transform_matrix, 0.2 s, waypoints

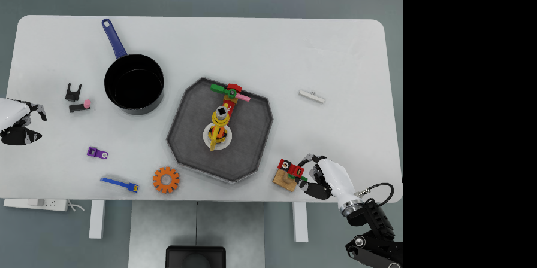R 313 -254 82, 23 84 -50, 97 -26 0, 27, tips -54 113 196, -55 177 187, -64 128 153, -84 130 144, -104 131 134. L 402 389 148, -11 -63 -77, 99 -17 0, 33, tips 39 124 192, 44 184 194, 56 131 159, 76 135 150, 96 137 141. Camera 181 -6 993, 24 0 -97, 2 -100 0
right matrix: 0.131 0.965 0.226 0.313 0.479 -0.261 0.838 -0.254 0.868 -0.002 -0.496 0.082; gripper: 0.027; thumb: -0.054 0.113 0.196; index: -0.055 0.177 0.187; middle: -0.064 0.128 0.153; ring: -0.084 0.130 0.144; little: -0.104 0.131 0.134
left matrix: 0.131 0.986 -0.107 0.402 0.756 -0.169 -0.633 0.389 -0.642 0.002 -0.767 0.148; gripper: 0.033; thumb: 0.039 0.124 0.192; index: 0.044 0.184 0.194; middle: 0.056 0.131 0.159; ring: 0.076 0.135 0.150; little: 0.096 0.137 0.141

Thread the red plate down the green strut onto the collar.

right matrix: 0.130 0.965 0.227 0.313 0.477 -0.261 0.839 -0.253 0.869 0.000 -0.494 0.076; gripper: 0.000
left matrix: 0.131 0.986 -0.107 0.402 0.755 -0.169 -0.634 0.389 -0.643 0.002 -0.766 0.148; gripper: 0.039; thumb: 0.038 0.125 0.192
